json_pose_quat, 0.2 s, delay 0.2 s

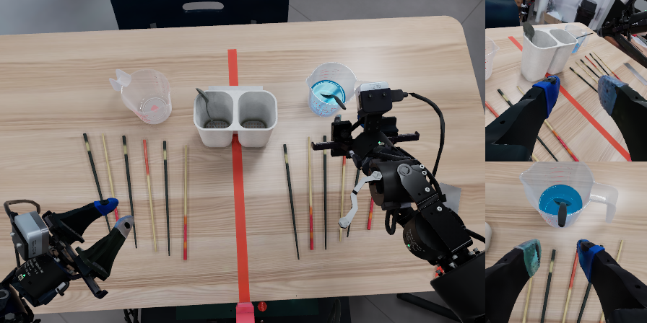R 391 -198 134, 74 2 -67, 6 -100 3, 32. L 232 171 213, 65 -75 -9, -69 -64 34, 35. Camera 140 7 754, 28 -2 -96, -5 -100 1
{"right": {"position": [0.391, -0.198, 0.134], "rotation": [0.001, 0.913, 0.032, 0.406], "gripper": 0.032}, "left": {"position": [0.232, 0.171, 0.213], "rotation": [0.383, 0.714, -0.183, 0.557], "gripper": 0.035}}

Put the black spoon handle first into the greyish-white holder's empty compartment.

{"right": {"position": [0.403, -0.197, 0.126], "rotation": [-0.005, 0.914, 0.027, 0.405]}, "left": {"position": [0.241, 0.161, 0.209], "rotation": [0.386, 0.719, -0.168, 0.553], "gripper": 0.036}}
